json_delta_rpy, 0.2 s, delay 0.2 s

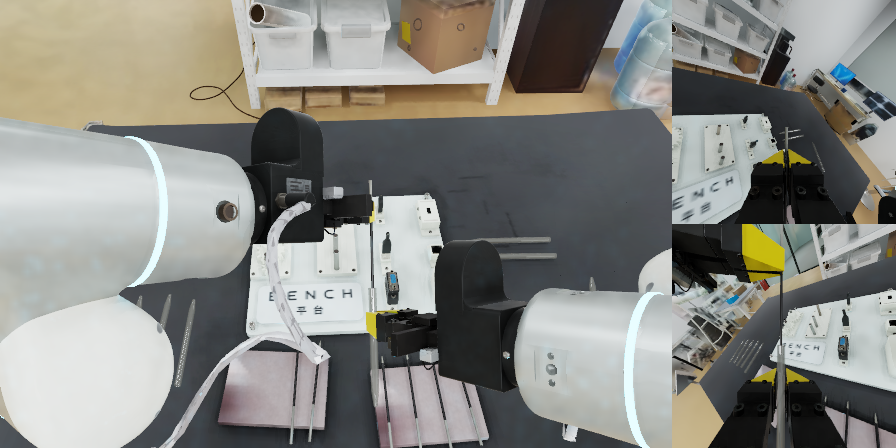R 435 -20 139, 49 64 -59, 42 -77 -49, 8. L 524 -7 217, 49 -64 -59, -41 -77 49, 2. Camera 182 24 592, 66 0 -75, -1 -100 -1

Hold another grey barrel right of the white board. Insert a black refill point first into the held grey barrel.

{"right": {"grip": 0.00}, "left": {"position": {"x": -12.6, "y": 0.2, "z": -10.9}, "grip": 0.00}}
